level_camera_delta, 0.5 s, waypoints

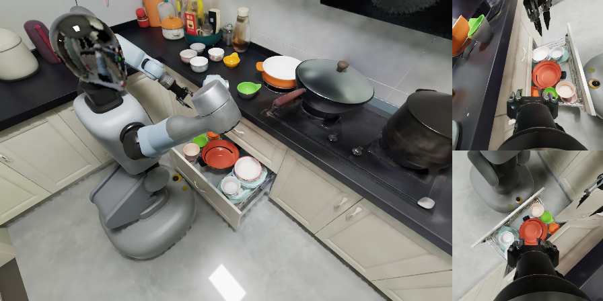R -60 780 747, -5 99 15, -9 -15 98, 40. L -184 795 961, 62 79 2, -59 48 -64, 54. Camera 1334, 1 79 61, 100 -1 0

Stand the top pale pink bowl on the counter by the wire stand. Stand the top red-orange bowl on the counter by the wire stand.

R470551510500499500501 L502551503501501499501
